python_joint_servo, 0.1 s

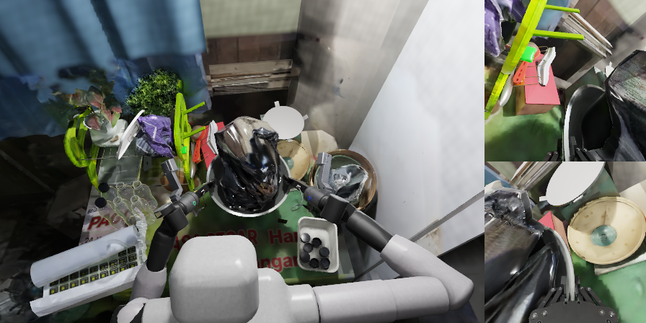R joints 43 89 -59 -125 130 6 -21, 467 -226 278, 75 40 -53, -1 -79 -61, 12. L joints -14 15 19 -125 -97 41 65, 476 56 278, 73 -44 -53, -3 -79 61, 14. Camera -83 -36 1239, 55 -3 -83, -8 -100 -2
right.servo_j([0.758, 1.553, -1.026, -2.174, 2.271, 0.109, -0.362])
right.gripper.move(0.012)
left.servo_j([-0.243, 0.262, 0.328, -2.174, -1.699, 0.716, 1.142])
left.gripper.move(0.014)

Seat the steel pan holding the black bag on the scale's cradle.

right.servo_j([0.784, 1.550, -1.001, -2.154, 2.301, 0.152, -0.374])
right.gripper.move(0.000)
left.servo_j([-0.305, 0.249, 0.346, -2.149, -1.739, 0.704, 1.184])
left.gripper.move(0.000)
